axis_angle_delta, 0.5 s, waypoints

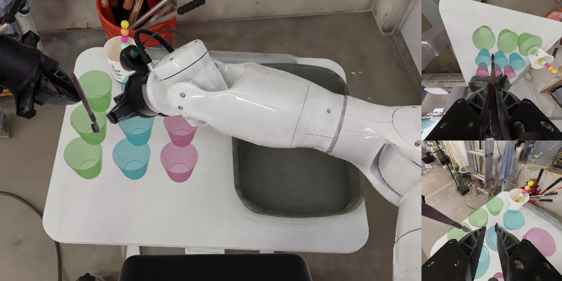R 487 150 160, 42 52 -74, 72 -69 -8, 16. L 441 211 236, 11 -61 -79, 99 14 3, 12. Camera -3 8 858, 50 -2 -87, 0 -100 3

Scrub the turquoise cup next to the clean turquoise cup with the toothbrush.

right position: 3.1 -3.7 -5.6; rotation: -0.48 -0.15 -0.87 0.9; gripper: 1.7
left position: 4.4 -5.0 -0.2; rotation: -0.98 0.21 -0.03 0.1; gripper: 0.0
